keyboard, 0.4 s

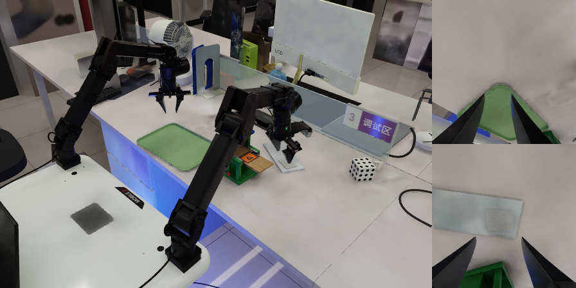R 232 699 988, 16 98 8, 37 2 -93, 72. L -187 692 1292, 0 100 -1, 99 0 10, 40. Camera 754, 0 55 83, 100 0 0

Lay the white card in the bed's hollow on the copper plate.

R> d3 f23 w1
